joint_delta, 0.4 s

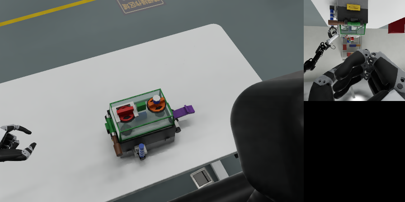R joints 53 -66 -28 65 -76 -20 31, 319 -422 35, -11 65 -75, 99 17 0, 36, tips -68 110 187, -75 170 205, -73 119 151, -92 124 140, -112 129 130. L joints -57 70 4 -78 34 -5 -25, 439 322 244, 14 -95 -27, 99 15 0, 32, tips 49 112 185, 52 180 196, 53 126 143, 74 131 135, 94 134 126. Camera -26 173 968, 51 -22 -83, -39 -92 0

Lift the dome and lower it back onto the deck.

R556450502570467546473464 L479487495454514524558503t500501500i500500500
